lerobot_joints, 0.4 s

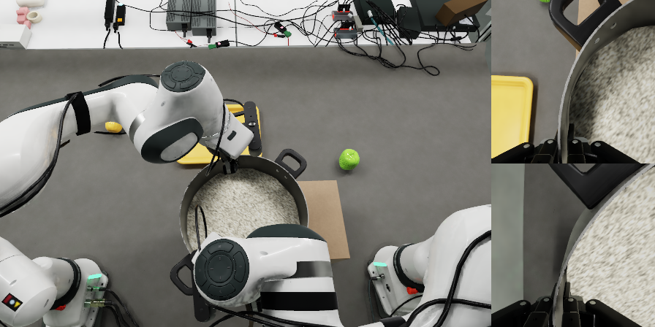R joints 43 -3 47 -111 3 99 -7, -29 -26 340, -1 -16 -99, 99 13 -3, 9. L joints -35 -6 -24 -119 -10 124 31, 263 10 339, -1 -22 -97, -100 -7 3, 9. Camera -50 11 1052, 40 -4 -92, -4 -100 2
{"right_j1.pos": 43.2, "right_j2.pos": -3.1, "right_j3.pos": 47.3, "right_j4.pos": -110.6, "right_j5.pos": 3.0, "right_j6.pos": 98.8, "right_j7.pos": -6.6, "right_grip.pos": 10, "left_j1.pos": -35.5, "left_j2.pos": -5.6, "left_j3.pos": -23.9, "left_j4.pos": -118.7, "left_j5.pos": -10.2, "left_j6.pos": 124.2, "left_j7.pos": 30.7, "left_grip.pos": 10}

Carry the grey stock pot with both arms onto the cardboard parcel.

{"right_j1.pos": 44.3, "right_j2.pos": -24.6, "right_j3.pos": 39.5, "right_j4.pos": -124.1, "right_j5.pos": 13.3, "right_j6.pos": 98.3, "right_j7.pos": -16.8, "right_grip.pos": 0, "left_j1.pos": -38.1, "left_j2.pos": 6.7, "left_j3.pos": -26.1, "left_j4.pos": -101.3, "left_j5.pos": -0.8, "left_j6.pos": 122.2, "left_j7.pos": 20.3, "left_grip.pos": 0}
